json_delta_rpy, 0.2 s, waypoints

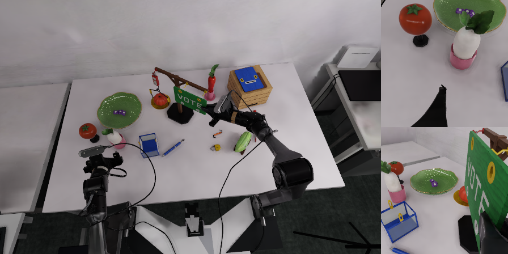R 374 -80 262, 54 80 -25, 83 -56 0, 5. L 208 342 204, 73 17 -66, 22 -98 -1, 76. Camera -148 1 1034, 49 -1 -87, -7 -100 -3

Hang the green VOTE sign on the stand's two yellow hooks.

{"right": {"position": {"x": 9.4, "y": -6.1, "z": -6.9}, "rotation": {"roll": -0.6, "pitch": 0.4, "yaw": -0.1}, "grip": 0.00}, "left": {"position": {"x": 0.0, "y": 0.2, "z": 0.0}, "rotation": {"roll": 0.0, "pitch": 0.0, "yaw": 0.1}}}
